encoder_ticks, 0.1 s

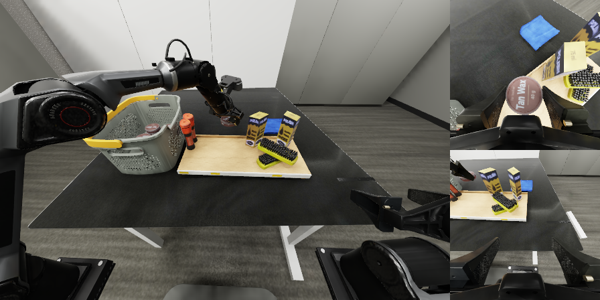R joints 4 -4 -28 -4 72 1, 90 -338 202, 78 -3 -63, -2 -100 1, 106. L joints -37 129 -119 1 49 2, 450 -60 171, 43 -38 -82, -68 -73 -1, 71. Camera -22 -24 439, 73 -2 -68, -4 -100 -1
2099,1999,1733,2006,2868,2062,106,1631,3510,694,2054,2605,2076,71

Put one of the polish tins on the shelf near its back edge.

2099,1999,1733,2006,2868,2062,106,1627,3558,770,1975,2477,2191,31
